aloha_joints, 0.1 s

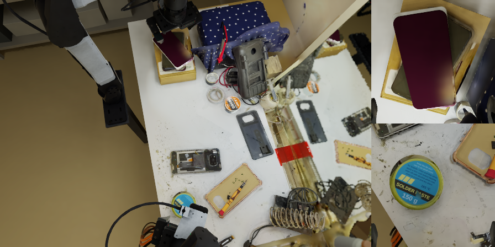R joints 39 62 44 -50 -8 -19, 167 -142 114, 19 34 -92, 87 -50 0, 98. L joints 16 88 79 -81 -9 -91, 247 408 168, -4 15 -99, 96 29 0, 98. Camera 185 -47 743, 6 27 -96, 98 -21 0
[0.276, 1.541, 1.386, -1.412, -0.156, -1.590, 1.00, 0.689, 1.077, 0.767, -0.881, -0.138, -0.333, 1.00]

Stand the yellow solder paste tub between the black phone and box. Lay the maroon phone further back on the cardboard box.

[0.293, 1.562, 1.385, -1.413, -0.142, -1.661, 1.00, 0.715, 1.092, 0.762, -0.856, -0.150, -0.337, 1.00]
